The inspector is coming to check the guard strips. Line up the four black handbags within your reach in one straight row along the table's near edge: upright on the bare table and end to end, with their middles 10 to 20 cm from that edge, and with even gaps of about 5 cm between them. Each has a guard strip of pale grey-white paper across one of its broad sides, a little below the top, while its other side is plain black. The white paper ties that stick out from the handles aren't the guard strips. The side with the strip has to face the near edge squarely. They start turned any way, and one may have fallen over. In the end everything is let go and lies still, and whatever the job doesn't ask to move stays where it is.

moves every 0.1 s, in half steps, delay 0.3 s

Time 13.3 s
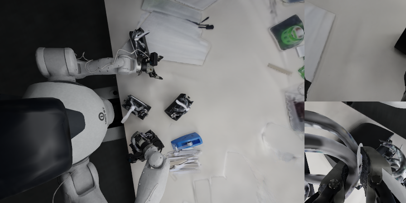C588 R473704206443572539458433561011e479598141 L521704310596526499500499400120e382694306

R539486497530528513491
R538490500532526512491
R535492503532526512491
R534494506531526511491
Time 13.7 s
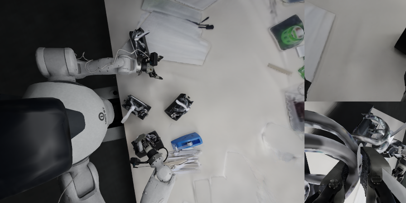C588 R483698206446555563476418552011e475605130 L521704310596526499500499400120e382694306

R530494507532526508491
R529496509532526508491
R527498510532526506491e483564470
R523500511531524504491e480564473
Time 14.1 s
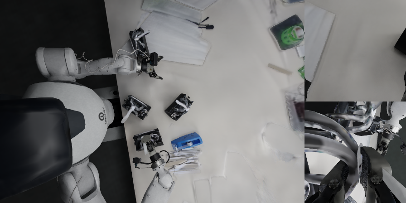C588 R490696207456534583491406534011e473616124 L521704310596526499500499400120e382694306

R520498510526522502491
R516498509522518501491
R510500505515512501491
R506502504509506501491e485530488
